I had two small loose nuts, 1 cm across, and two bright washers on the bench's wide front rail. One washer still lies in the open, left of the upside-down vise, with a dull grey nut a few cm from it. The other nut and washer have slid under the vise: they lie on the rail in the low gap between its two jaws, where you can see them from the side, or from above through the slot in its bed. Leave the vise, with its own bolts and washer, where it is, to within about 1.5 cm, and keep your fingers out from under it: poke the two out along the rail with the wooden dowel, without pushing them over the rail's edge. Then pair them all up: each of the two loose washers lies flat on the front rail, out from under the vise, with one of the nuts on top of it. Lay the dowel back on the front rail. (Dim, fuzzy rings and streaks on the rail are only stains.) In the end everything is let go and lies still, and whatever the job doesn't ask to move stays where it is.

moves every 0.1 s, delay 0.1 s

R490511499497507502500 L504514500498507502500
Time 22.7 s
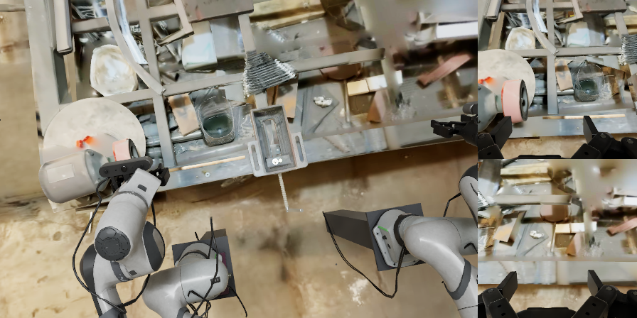C583 R656748311491588546598500518089e665701160 L431744273493586550599499516089e473702126

R480522499493514504500 L509529500496515503500
R471532499491520506500 L513541500494521505500
R467537500489523507500 L516547502493524505500
R467538502489524507500 L516547503493526505500
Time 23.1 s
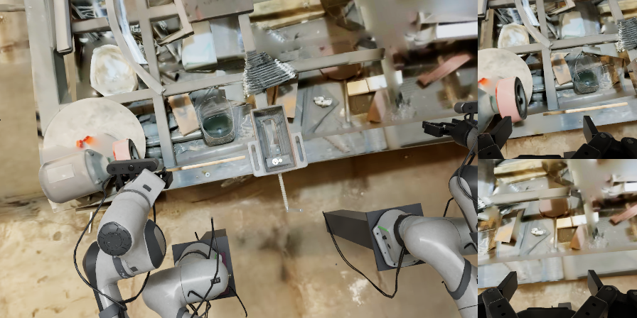C583 R650754309493591542600505506089e664699162 L432752272496589546600502504089e471701127

R469538504489525507500 L516547504494526505500
R469538505489525507500 L516547504494526505500
R470538506489526508500 L516547504494526506500
R469538506489526508500 L516547504494526506500
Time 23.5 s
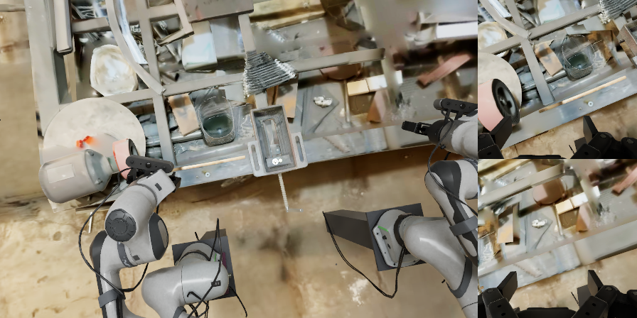C583 R640765308495595532598511481089e660693168 L437766272502592539597506479089e464698129

R469538506489526508500 L515547504493527506500
R468537506489525507500 L515547504493527506500
R467537506489525507500 L514548504493527506500
R466536507489525508500 L514548504493526506500
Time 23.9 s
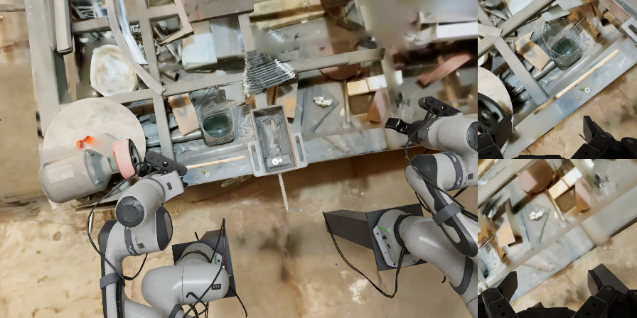C583 R631777307495597523589515457089e656687176 L442780271506595531588509454089e457692135

R465535507489526508500 L514548504493526506500
R464535508488526508500 L514549504493526506500
R464536508488526508500 L514549504493526506500
R463536508488525508500 L514550504492526506500
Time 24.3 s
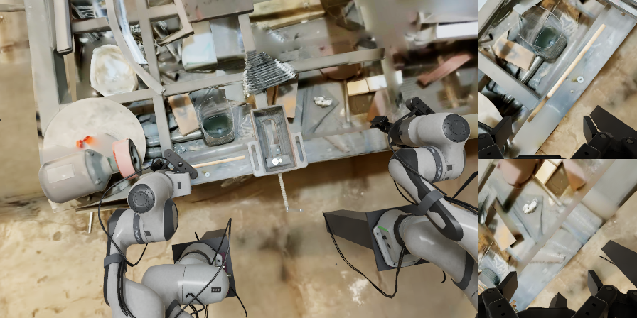C583 R622787306492599514574515435089e653681187 L446794271508597522574510433089e452685147

R462537508488525509500 L513550504492527506500
R461537508488525509500 L513550504492527506500
R461538508488526509500 L512550505492527507500
R463536508489524508500 L510547506492525507500
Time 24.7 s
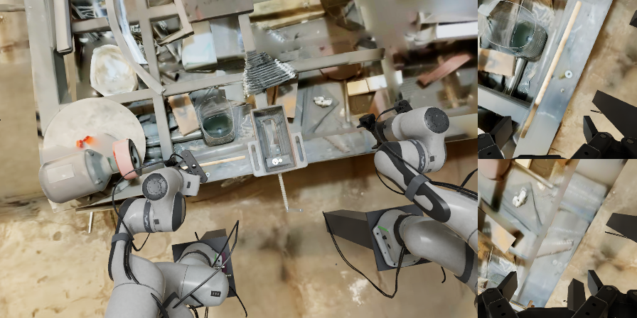C583 R612798306487599505556512418089e650676201 L451808271507599513554507416089e448678163

R466532508490522507500 L507542507493522506500
R470527508491519507500 L505535508494519506500
R478518508494513505500 L501524509496513504500
R481514508495511504500 L501519508497511504500
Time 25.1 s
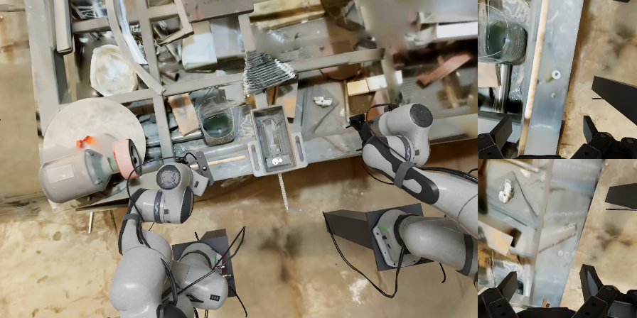C583 R604807305482598499538506408089e648674214 L454820270504600505535503406089e449674181

R484512507496510504500 L501515508498510503500
R484511506496510504500 L502514507498509502500
R485510506497509504500 L503512507499508502500
R486509506497508503500 L503511506499507501500
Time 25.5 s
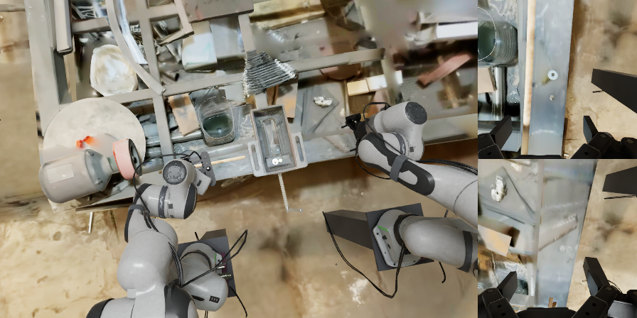C583 R601811306479598496530503405089e648674220 L455825271502600502526501404089e452674190

R487508506497507503500 L503510506499507501500
R487508505498507503500 L503510506499506501500
R487508505498507503500 L504510506499506501500
R489506505498506502500 L503507506499504500500
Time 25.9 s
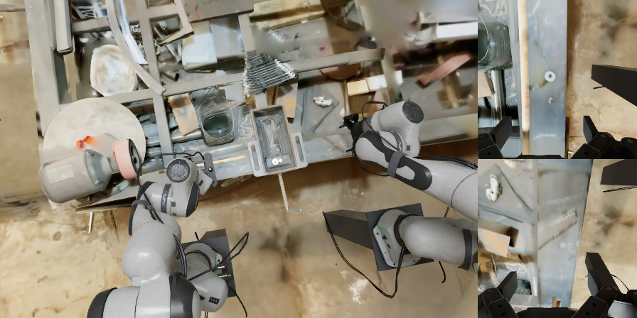C583 R599813306477597495524501403089e647674224 L455828271500600500520500402089e453674195

R491504505499504502500 L503504506
R492501506500503502500 L502502506
R493500506500503502500 L502500506
R494500505 L502499505
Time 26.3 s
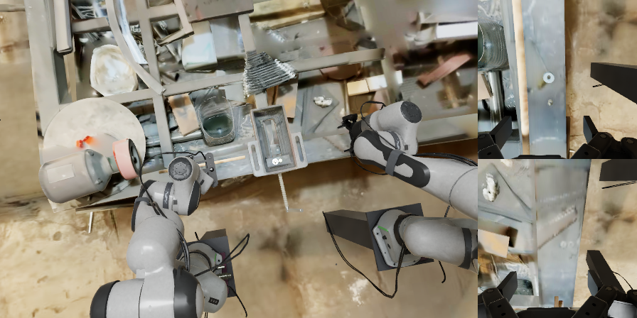C583 R598814306476597494522500402089e647674226 L456830271499600499518499402089e454674198

R494500505 L502499505
R495500504 L502499504
R497501503 L501500503
R499501502
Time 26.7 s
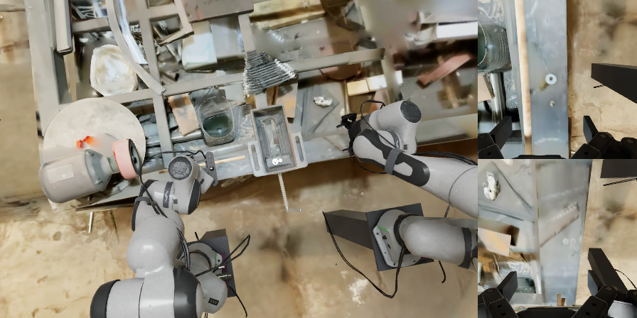C583 R596814307475597495520500402089e647674227 L456829272500600500518500402089e454674198

hold
hold
hold
hold
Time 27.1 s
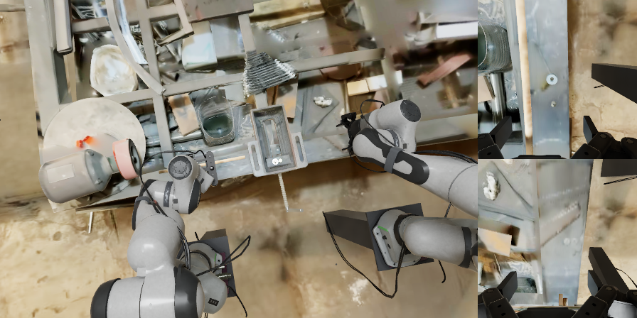C583 R596814307475597495520500402089e647674228 L456830272500600500517500402089e454674199

hold
L500503499500500500460
L500506499500500500460
L500506498500500500460
L500508497500500500460
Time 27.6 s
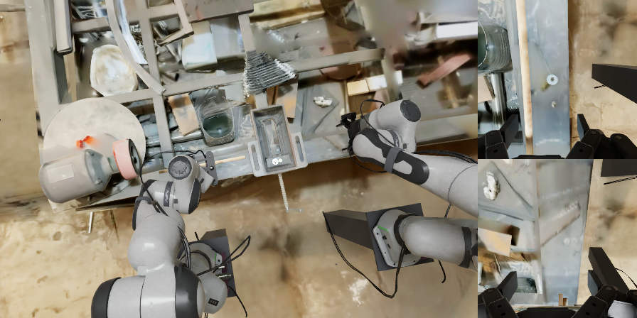C583 R596814307475597495520500402089e647674228 L456830273500600500518500402071e455674200

L501509497500500500461
L501509497500500500471
L501510496500500500481
L501510496500500500491
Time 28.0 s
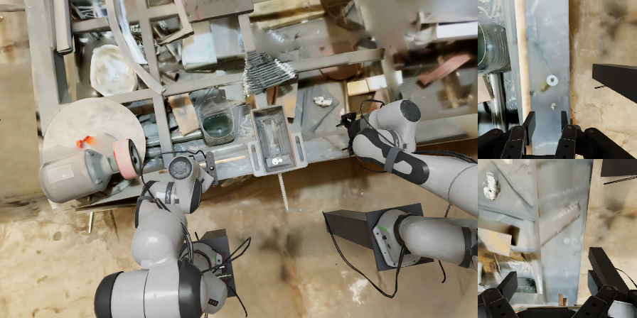C583 R596814307475597495520500402089e647674228 L456832273500600500518500402031e456675202

L501509496
L501509495
L501510495
L501508495
